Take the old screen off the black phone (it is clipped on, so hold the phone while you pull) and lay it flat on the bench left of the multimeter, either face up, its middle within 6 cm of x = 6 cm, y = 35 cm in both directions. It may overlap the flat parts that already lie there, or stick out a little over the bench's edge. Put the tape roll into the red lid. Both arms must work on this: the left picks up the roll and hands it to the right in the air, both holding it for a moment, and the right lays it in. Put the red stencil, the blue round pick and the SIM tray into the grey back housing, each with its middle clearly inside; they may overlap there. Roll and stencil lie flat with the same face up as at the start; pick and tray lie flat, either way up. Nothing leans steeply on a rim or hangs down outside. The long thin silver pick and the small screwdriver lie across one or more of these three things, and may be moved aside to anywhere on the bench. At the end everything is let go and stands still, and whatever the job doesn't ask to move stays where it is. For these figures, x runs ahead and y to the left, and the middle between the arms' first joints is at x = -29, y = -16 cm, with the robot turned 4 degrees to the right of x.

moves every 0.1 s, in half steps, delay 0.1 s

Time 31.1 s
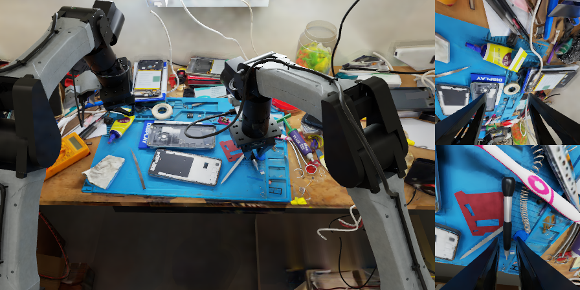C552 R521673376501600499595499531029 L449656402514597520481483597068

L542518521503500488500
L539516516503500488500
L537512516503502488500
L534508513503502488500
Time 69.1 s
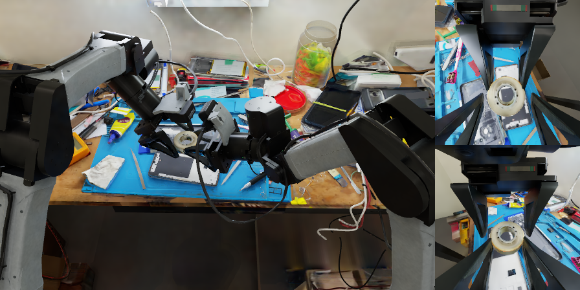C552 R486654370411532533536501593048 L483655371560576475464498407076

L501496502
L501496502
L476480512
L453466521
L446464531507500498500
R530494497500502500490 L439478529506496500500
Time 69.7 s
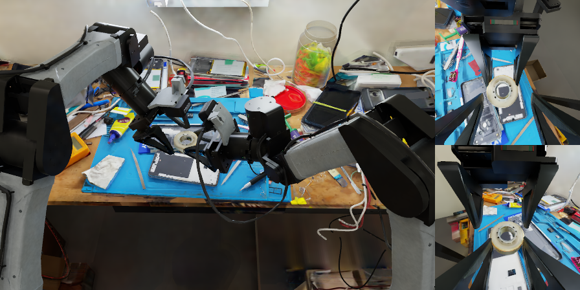C552 R486654370411532533536501593048 L478648372561576476465498406077

R559490495499504498490 L438490515503492505500
R582486488499506498490 L440488507502490507500
R584472512499514498490 L435480495501484511500
R572468531497520495490 L431470480503476513500
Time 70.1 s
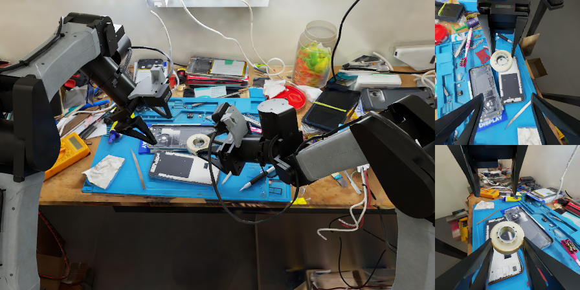C552 R496655371414536537541504591048 L469647374560577479471497404077

R562476539496522493490 L436470477502474515500
R562478549496526491490 L436472477502470517500
R562468564500530492490 L436480477498468516500
R561456574504532493490 L434486476497466518500
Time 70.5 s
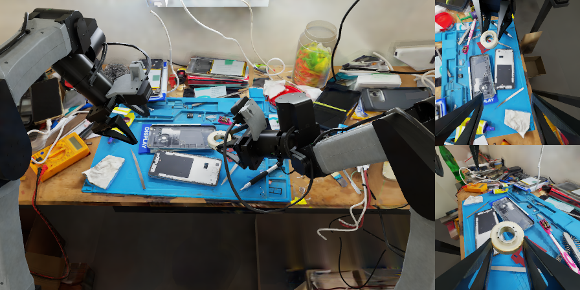C552 R505658376421545542550509586048 L461641369557581487483497402077

R562452578504534493490 L432486476497466518500
R564454579502534492490 L432484476497466518500
R563454574502534492490 L434486476497466518500
R565458577500534492490 L431486478497466518500
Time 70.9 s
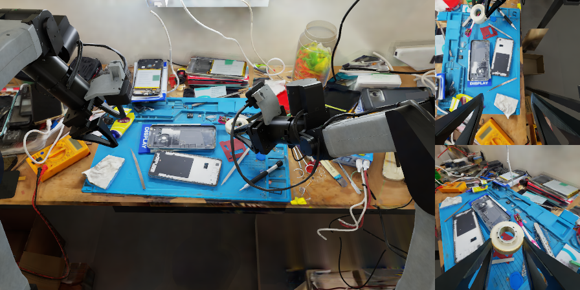C552 R515657386431551552564508577048 L451638365552585496500495400077

R567466575498536491490 L432486476497466518500
R565470575498534491490 L432486476497466518500
R568482573494536490490 L432488476497466518500
R570494574492536490490 L432488474497466518500
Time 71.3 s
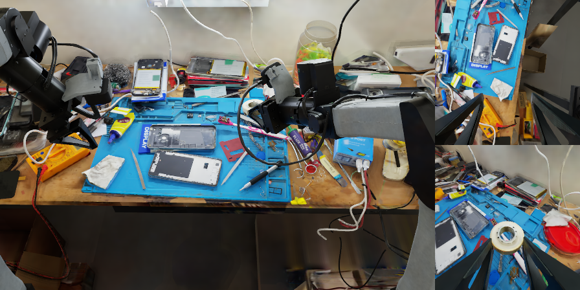C552 R525653397443556560576506565048 L441634361545589504517496401077

R568496572492536490490 L434492475497466518500
R570494572493536488490 L433494472496470515500
R572492573493536488490 L430496469494472515500
R570490572493536488490 L429500471495474513500
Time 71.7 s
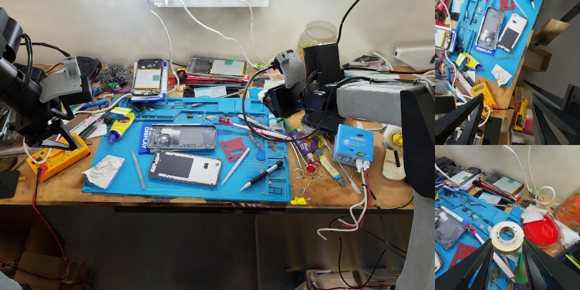C552 R536654409459564565587505550048 L430630357536592513534499406077

R572500571493538488490 L452504477493484511500
R572508571491540487490 L474508487494492507500
R557510552494532490490 L487510493495496503500
R542528536498522493490 L491510496
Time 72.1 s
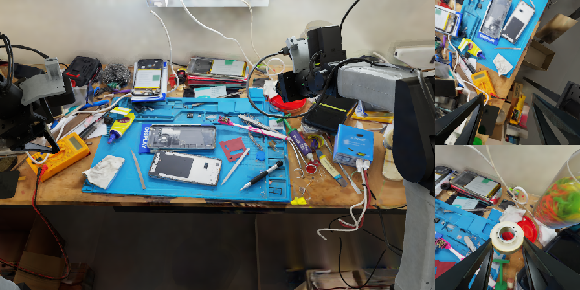C552 R545656419474570566594502534048 L425629355532594514539500408077

R528538520501514496490 L491510496
R521540516501508498490 L491510494
R517542506499506498490 L493506496
R515544500498506499490 L496504499
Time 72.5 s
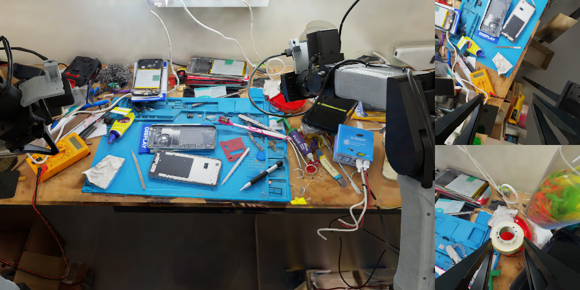C552 R547660421477570568595501531048 L424630354532594513540499409077

R513546497
R513550491494504498490
R513544489492504498490
R513538489494504498490
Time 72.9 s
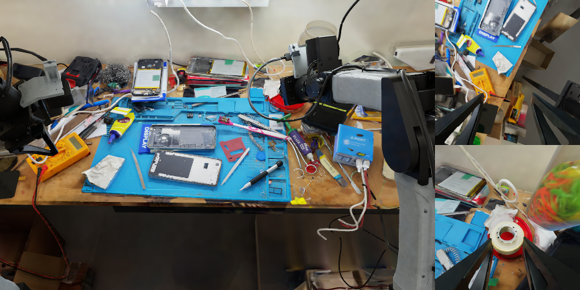C552 R547664422477569569595501531048 L424630354531594513541499409077

R513534491497504497490
R513538491497504497490
R513542491494504498490
R513542489492504498490
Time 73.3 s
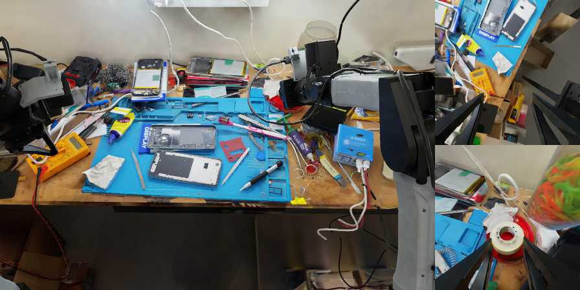C552 R547666422478569569595500531048 L424630354531594513541499409077

R513534489494504498490
R513526491494504498490
R513522491496504499490
R513520491496504499490
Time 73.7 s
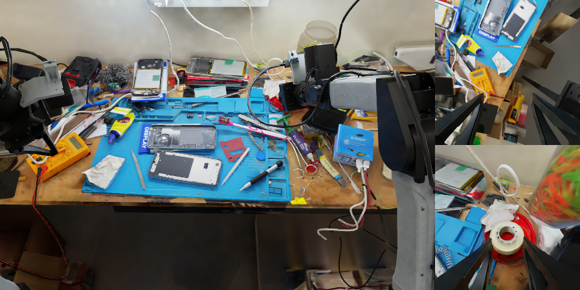C552 R547668422478569569595500531048 L424630354531594513541499409077

R513522491494504498490
R513522491494504498490
R510518492
R508514494
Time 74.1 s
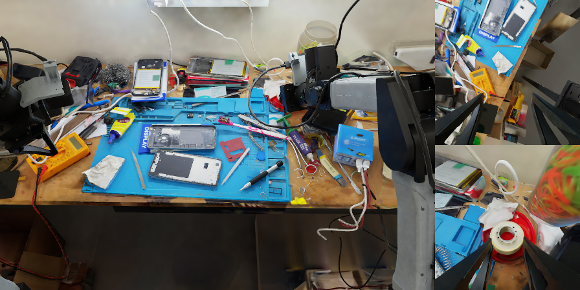C552 R548669422478570568595501530048 L424630354531594513541499409077

R505508497
R503506497
R506504502
R506502508
R508500510
R508500510
R508500510
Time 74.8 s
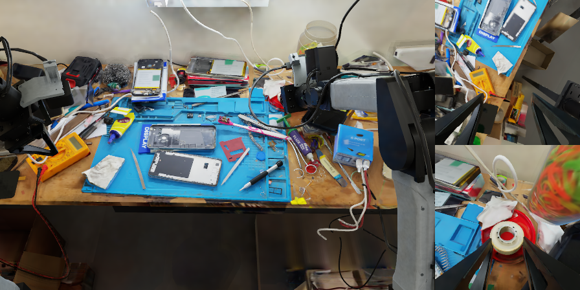C552 R548669422479570568596501529048 L424630354531594513541499409077

R506500510501500498515
R506500510501500498515
R506498510501500498511
R496480514
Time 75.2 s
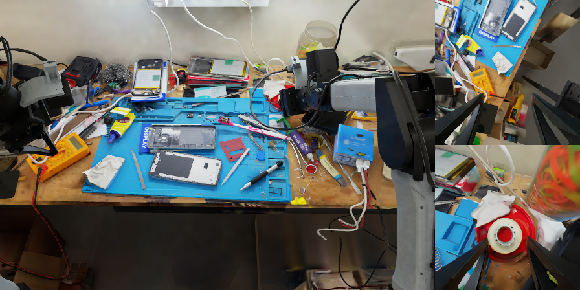C552 R550672421480572566596501528061 L424630354531594513541499409077

R493478511
R494480509
R495486505
R495488505
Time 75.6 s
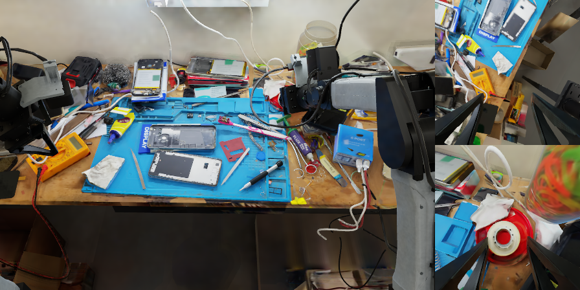C552 R550671422480572567596501528062 L424630354531594513541499409077

R495490503
R496492501
R496496499
R498496499
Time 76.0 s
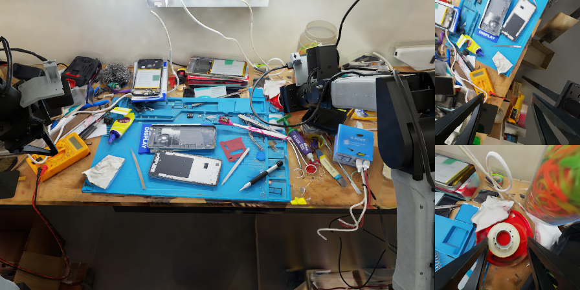C552 R550670423480571567596500529062 L424630354531594513541499409077

R500496500
R498496499
R498496499
R500496500
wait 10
R496478501
R493458502
R493420502
R493378504508502502500
R475384485501512504495
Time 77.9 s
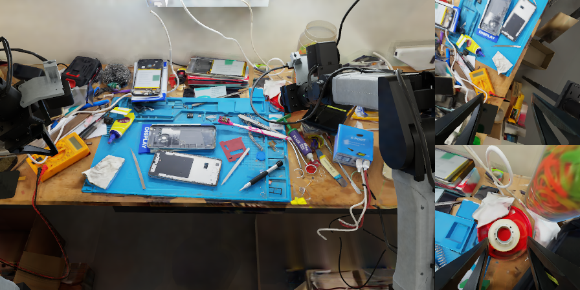C552 R550668421481574564596501529062 L424631354531594512541498409077

R460412465489522503495
R444458444478528505491
R443488440474534506494
R462494455480532505500
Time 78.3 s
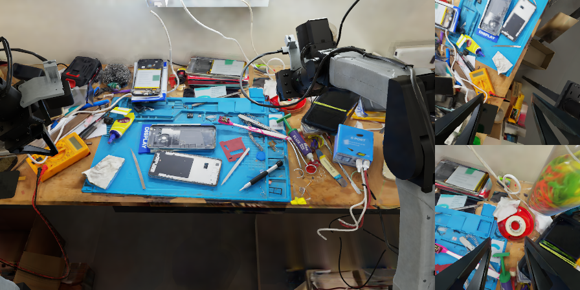C552 R543657413485580557597503522053 L424631354531594512541498409077

R467486458484536506493
R465486454480538505493
R466486458484534504500
R457486460484534504494
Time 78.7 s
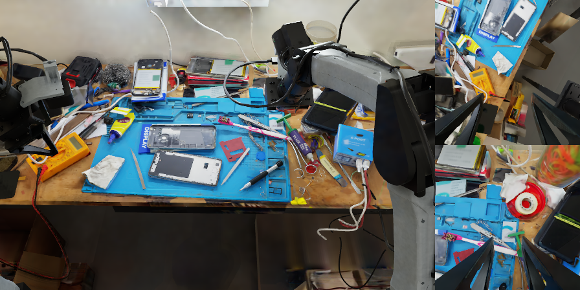C552 R537658403492588546600505508046 L424631354531594512541498409077

R457494450481536503494
R466500458482532504500
R460512454481534503493
R458522446473536501494
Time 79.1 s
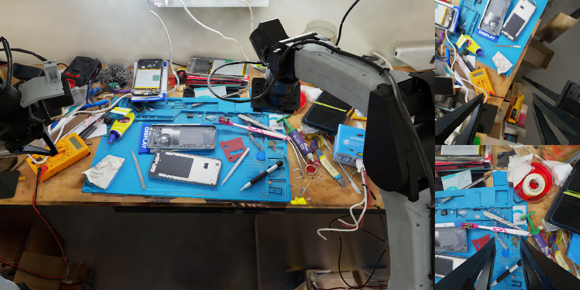C552 R530654394496593536600507493037 L424631354531594512541498409077

R462528455477532502500
R456534453475534502494
R457536443469536500494
R459532452475532502500
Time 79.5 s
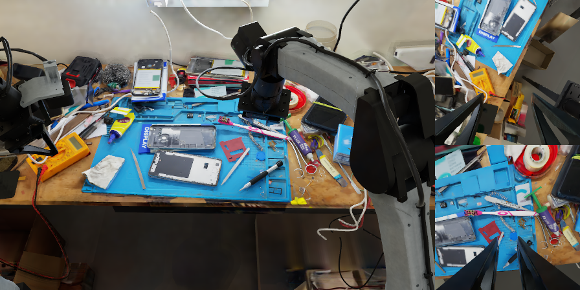C552 R524655386501597525598505480031 L424631354531594512541498409077

R451534450474532504493
R454534447470532503493
R455536449472530503500
R460542454479524503500
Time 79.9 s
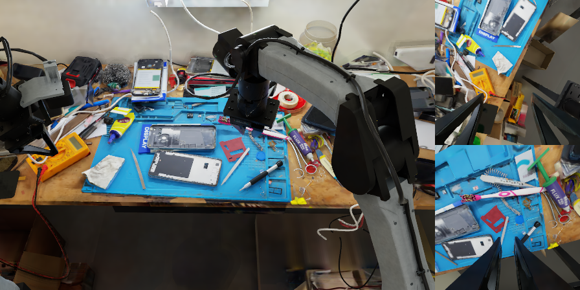C552 R518656378502599513594502466023 L424631354531594512541498409077

R469542461483520502500
R476542465484516500500
R484544467484512498500
R488548468485510496500
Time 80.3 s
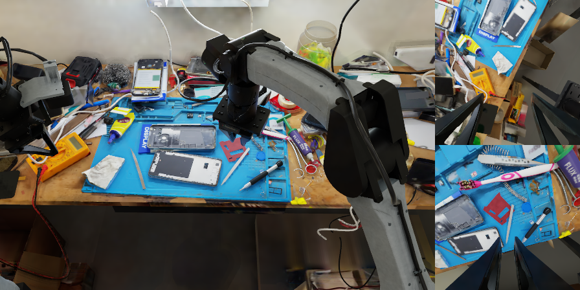C552 R513657374499600508591504459023 L424631354531594512541498409077

R492550467483508494500
R495552465483508494500
R495552465483506494500
R496552466483506494500
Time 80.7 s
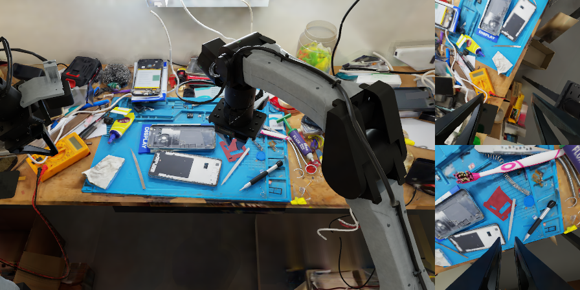C552 R511658371498600506590504456023 L424631354531594512541498409077

R497548472485506494500
R500544477487504493500
R501542482487504493500
R503542482487502493500
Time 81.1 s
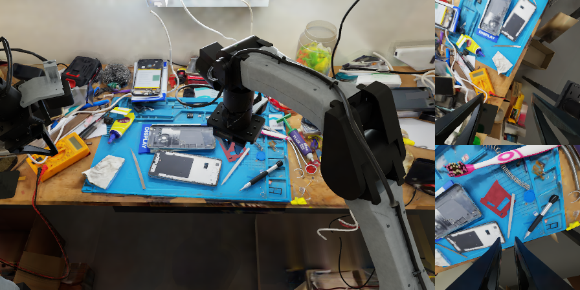C552 R510659370498600504589504455023 L424631354531594512541498409077

R503542482489502493500
R502540484489502493500
R502534484491502494500
R501522490493502496500
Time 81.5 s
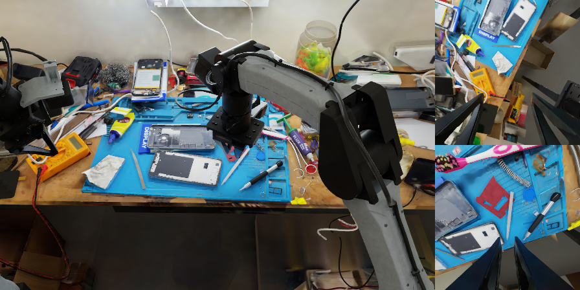C552 R510663368500600500589500454023 L424631354531594512541498409077

R502510494
hold
hold
hold
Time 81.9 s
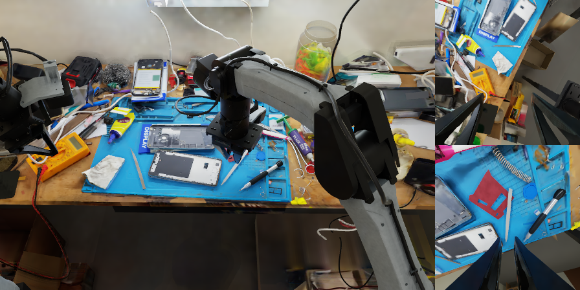C552 R510664368501600499589499453023 L424631354531594512541498409077

R499516502500510500500
R499530502502518501500
R502536501500522500500
R503534497499516498500
R500526500500510500500
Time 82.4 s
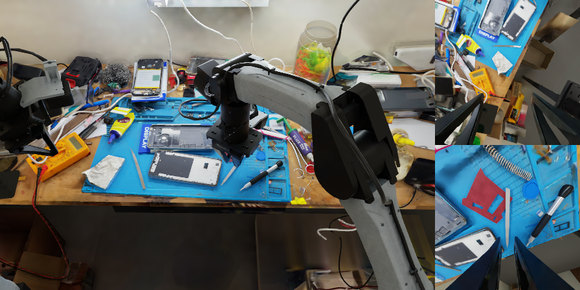C552 R510668367501600499585499447023 L424631354531594512541498409077

R500526500
R502520499
R502518501
R500518500
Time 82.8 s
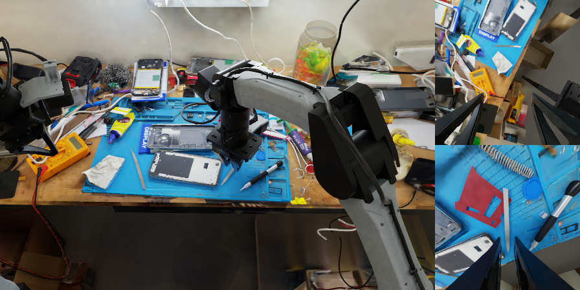C552 R510671367501600499583499445023 L424631354531594512541498409077

R500522500
R502524499
R502518501
R502512501
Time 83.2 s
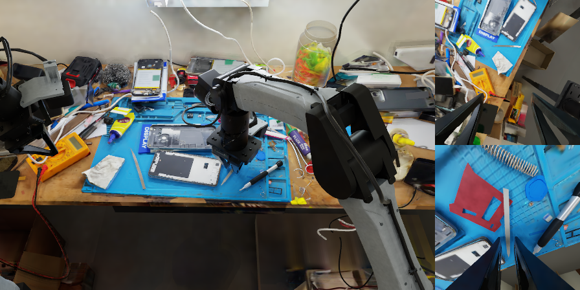C552 R510674367501600499583499444023 L424631354531594512541498409077

R500508500
R499506502
R500506500
R500504500
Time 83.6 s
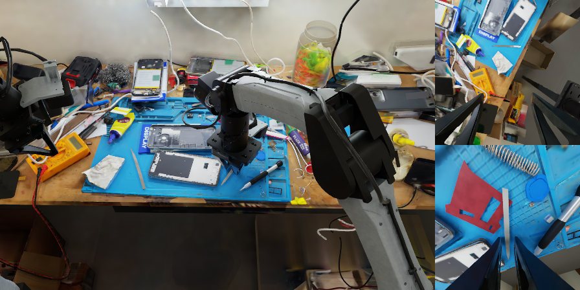C552 R510675367501600499583499444023 L424631354531594512541498409077

R500504500
hold
hold
R500502500500500500477
